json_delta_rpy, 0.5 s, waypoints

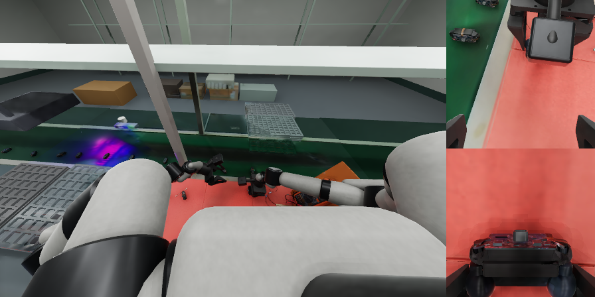R 384 -110 16, 1 13 -99, 100 -4 1, 64. L 406 61 147, 8 -82 -57, -100 -10 1, 71. Base. Camera 62 61 695, 69 0 -72, 0 -100 0

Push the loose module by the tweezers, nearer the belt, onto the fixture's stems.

{"right": {"position": {"x": -3.4, "y": 0.5, "z": -2.3}, "rotation": {"roll": -0.2, "pitch": 0.1, "yaw": 0.5}, "grip": 0.91}, "left": {"position": {"x": 0.2, "y": 0.1, "z": 0.1}, "rotation": {"roll": 0.1, "pitch": 0.0, "yaw": 0.0}, "grip": 0.80}}
